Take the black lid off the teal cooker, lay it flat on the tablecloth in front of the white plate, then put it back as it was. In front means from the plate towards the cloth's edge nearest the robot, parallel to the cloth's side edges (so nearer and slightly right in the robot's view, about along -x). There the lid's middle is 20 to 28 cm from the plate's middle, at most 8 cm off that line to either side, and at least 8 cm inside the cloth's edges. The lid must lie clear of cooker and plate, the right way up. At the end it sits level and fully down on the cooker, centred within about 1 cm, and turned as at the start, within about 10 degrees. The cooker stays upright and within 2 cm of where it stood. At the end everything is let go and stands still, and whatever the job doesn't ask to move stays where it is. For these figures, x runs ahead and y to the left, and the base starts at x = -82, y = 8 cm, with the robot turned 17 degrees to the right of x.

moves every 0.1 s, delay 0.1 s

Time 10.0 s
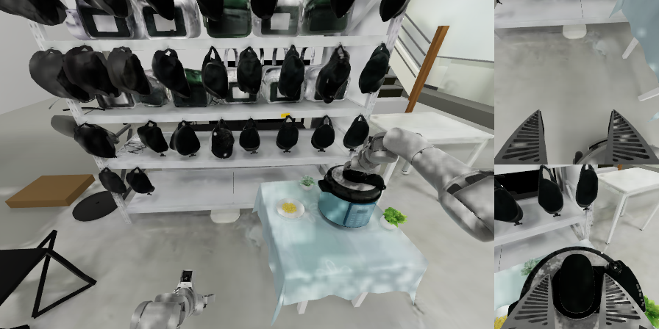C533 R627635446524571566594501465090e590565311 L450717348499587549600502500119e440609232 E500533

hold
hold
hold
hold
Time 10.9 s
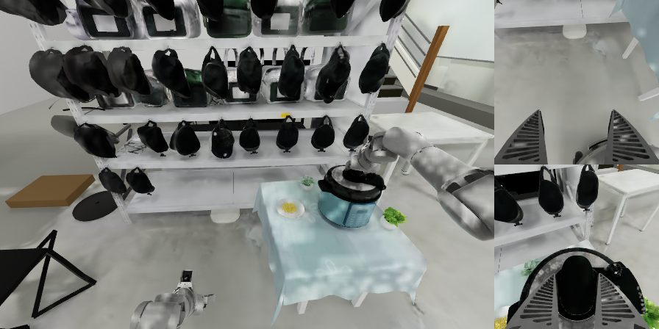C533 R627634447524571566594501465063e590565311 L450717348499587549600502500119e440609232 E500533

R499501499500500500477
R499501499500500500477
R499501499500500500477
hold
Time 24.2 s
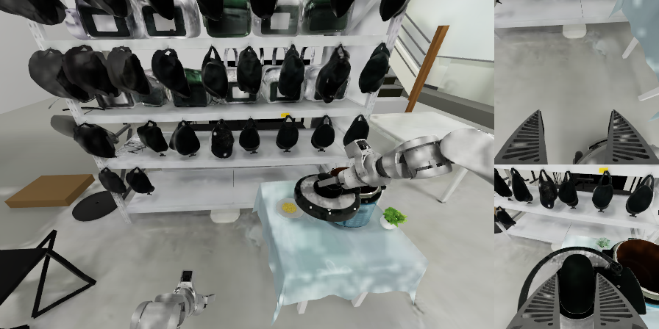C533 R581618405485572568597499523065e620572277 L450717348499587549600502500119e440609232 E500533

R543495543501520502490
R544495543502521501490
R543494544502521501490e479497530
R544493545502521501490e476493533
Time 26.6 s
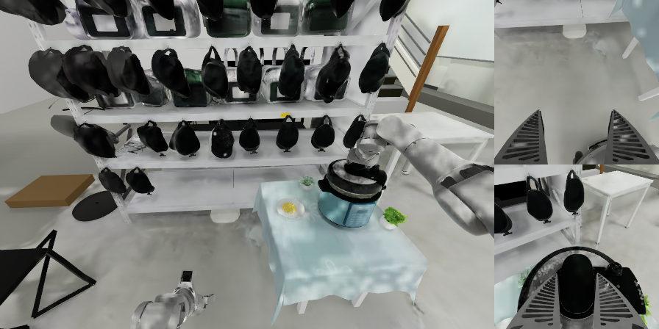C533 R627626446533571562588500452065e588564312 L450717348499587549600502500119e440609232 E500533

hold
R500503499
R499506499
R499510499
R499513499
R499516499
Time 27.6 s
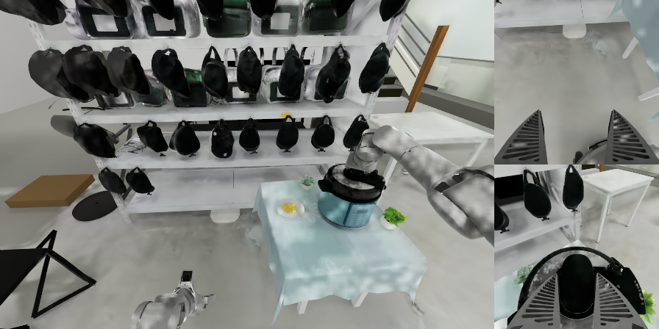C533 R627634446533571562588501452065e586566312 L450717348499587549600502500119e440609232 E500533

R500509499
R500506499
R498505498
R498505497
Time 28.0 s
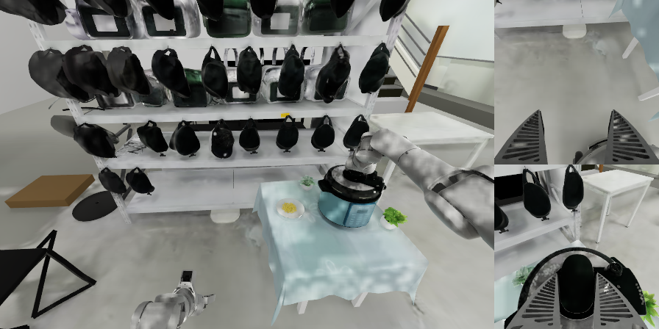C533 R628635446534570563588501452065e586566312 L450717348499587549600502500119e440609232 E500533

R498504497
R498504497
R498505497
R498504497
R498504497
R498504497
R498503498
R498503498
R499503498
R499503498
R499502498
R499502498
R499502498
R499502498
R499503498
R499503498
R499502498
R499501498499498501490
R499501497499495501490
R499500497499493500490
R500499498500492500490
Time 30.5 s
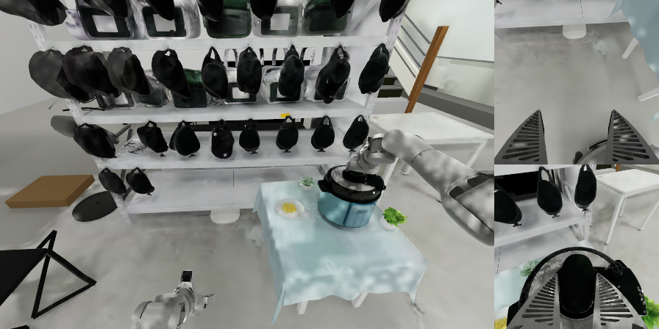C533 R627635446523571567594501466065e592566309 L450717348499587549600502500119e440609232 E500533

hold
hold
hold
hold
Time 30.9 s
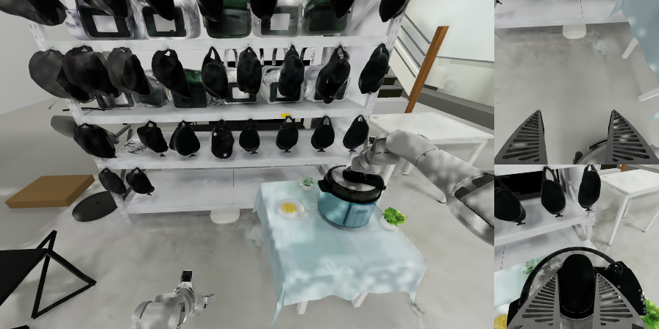C533 R627635446522571567595501468064e593566309 L450717348499587549600502500119e440609232 E500533

R500500500499499499534
R500500500500499499534
R501499500500500500527
R502499501500501500506
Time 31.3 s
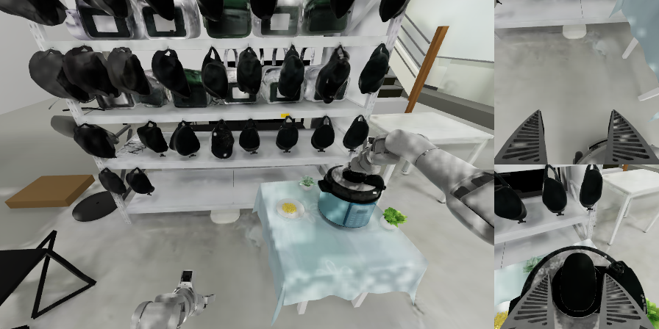C533 R626636446521571567595500469095e593566309 L450717348499587549600502500119e440609232 E500533

R501498501
R500498502
R500498501
R499494496
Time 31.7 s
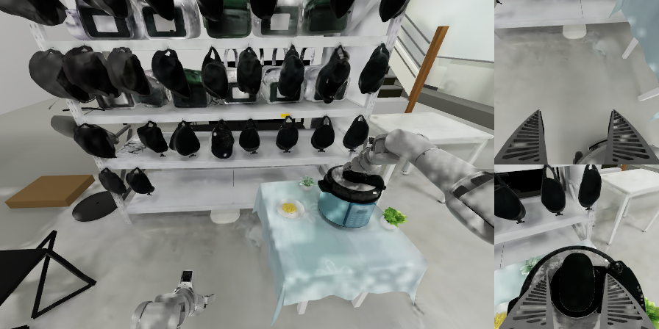C533 R627635446522571567595500468096e594567308 L450717348499587549600502500119e440609232 E500533

R497490491
R494481478502498499500
R491472469504496499500
R493471464506494497500
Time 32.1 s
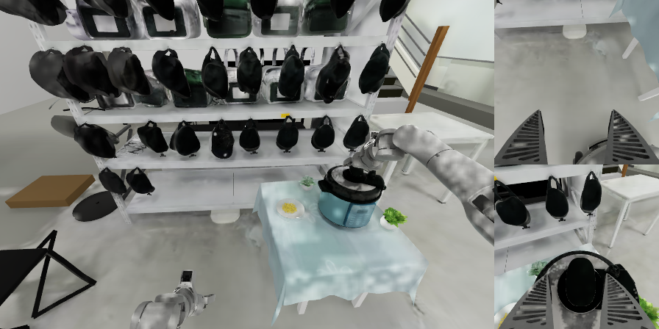C533 R623624441520567571596502471096e603570300 L450717348499587549600502500119e440609232 E500533

R494471464507493496500
R496482473505495497500
R498492481502497498500
R499498490
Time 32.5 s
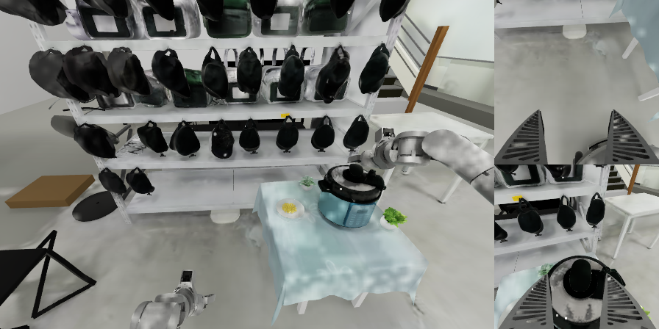C533 R621614431517560578598501478096e614574286 L450717348499587549600502500119e440609232 E500533

R501501496
R500502499
hold
R499502499
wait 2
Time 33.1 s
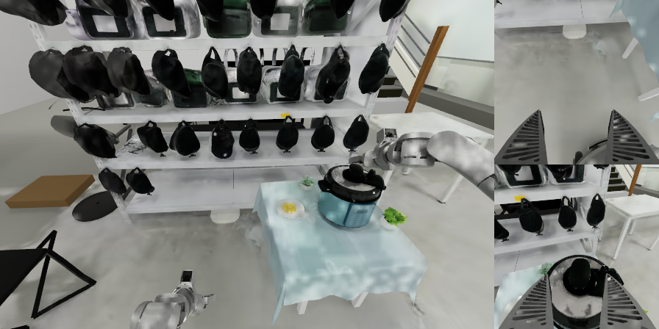C533 R621614430517561578598501478096e616574284 L450717348499587549600502500119e440609232 E500533

hold
hold
hold
hold
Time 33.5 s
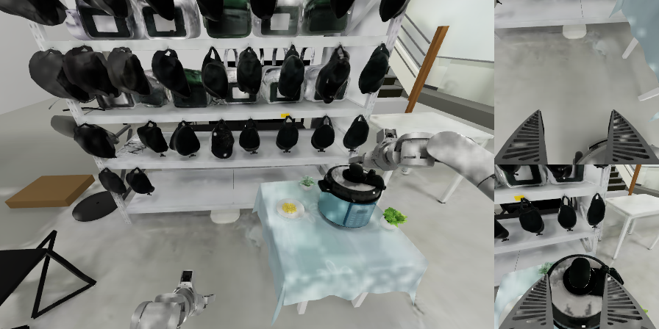C533 R621614430517561578598501478096e616574284 L450717348499587549600502500119e440609232 E500533

hold
hold
hold
hold
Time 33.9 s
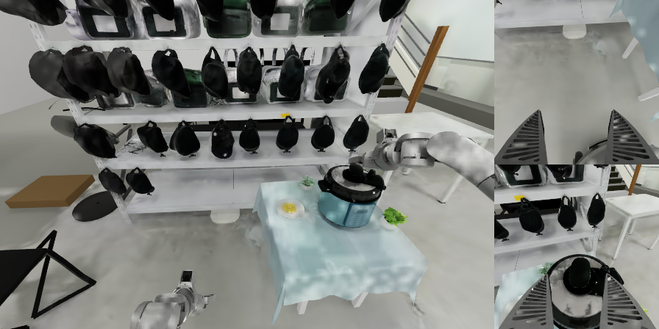C533 R621614430517561578598501478096e616574284 L450717348499587549600502500119e440609232 E500533

hold
hold
hold
hold
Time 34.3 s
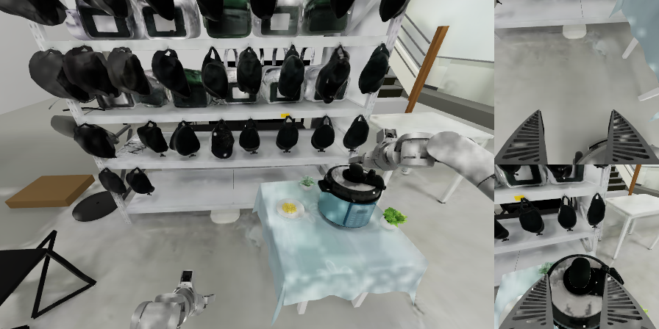C533 R621614430517561578598501478096e616574284 L450717348499587549600502500119e440609232 E500533

done
